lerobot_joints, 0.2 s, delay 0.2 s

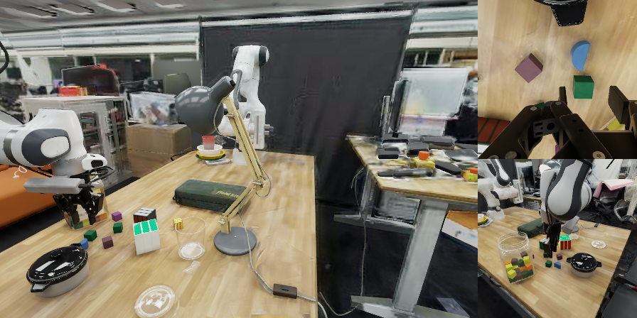R joints 36 29 -7 -130 11 161 -8, 472 252 84, 3 3 -100, -45 89 1, 48. Camera 144 -467 493, 84 46 -30, 48 -88 2
{"j1.pos": 36.5, "j2.pos": 29.2, "j3.pos": -6.9, "j4.pos": -130.5, "j5.pos": 11.3, "j6.pos": 161.5, "j7.pos": -8.5, "grip.pos": 55}

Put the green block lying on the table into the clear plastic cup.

{"j1.pos": 37.5, "j2.pos": 35.3, "j3.pos": -7.5, "j4.pos": -124.6, "j5.pos": 11.0, "j6.pos": 159.6, "j7.pos": -6.2, "grip.pos": 55}
